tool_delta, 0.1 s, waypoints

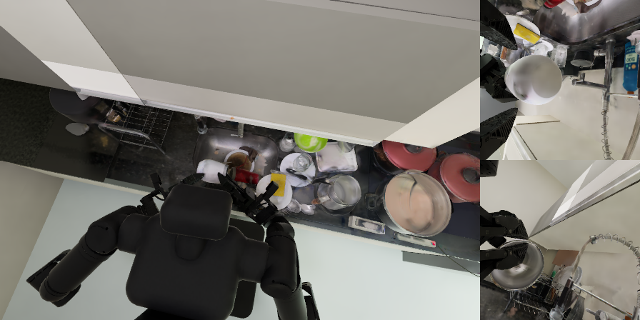R -84 890 218, -74 -33 59, 4 85 53, 7. L -126 921 216, 85 13 52, 5 -98 17, 95. Camera 1340, 0 95 30, 100 0 0

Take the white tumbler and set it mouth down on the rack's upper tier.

R500499501500500500493 L496500541498503499500
